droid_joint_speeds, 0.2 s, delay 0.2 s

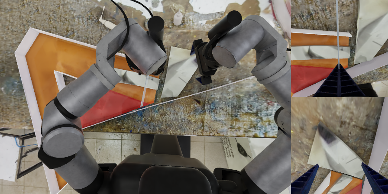R joints -107 -59 79 -78 -115 85 30, 433 -128 91, 0 13 -99, -97 -24 -3, 101. L joints 47 177 73 -70 134 86 53, 405 62 140, 0 0 -100, -20 -98 0, 2. Camera 302 -1 782, 0 11 -99, 1 -99 -11

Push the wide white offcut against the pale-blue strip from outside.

[0.05, -0.07, 0.03, 0.07, -0.01, -0.07, 0.18, 0.03, 0.17, 0.00, 0.33, -0.16, -0.23, -0.16, -0.21, 1.00]
